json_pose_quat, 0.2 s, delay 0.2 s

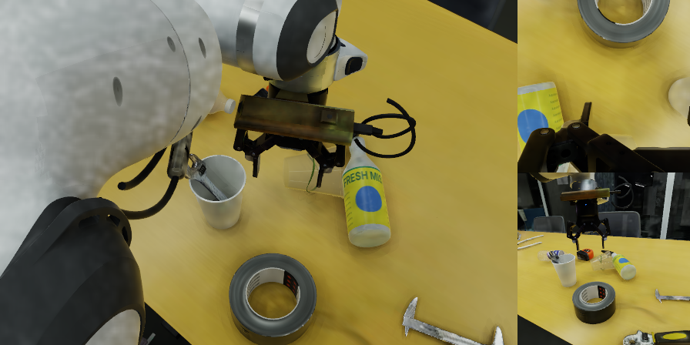R 466 97 135, -25 -15 -96, -54 84 1, 88. Camera 124 -171 796, 41 38 -83, 69 -73 0
{"arm": {"position": [0.466, 0.097, 0.135], "rotation": [0.142, 0.281, -0.949, 0.036], "gripper": 0.088}}

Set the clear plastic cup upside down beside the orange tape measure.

{"arm": {"position": [0.490, 0.105, 0.129], "rotation": [0.175, 0.454, -0.869, 0.090]}}
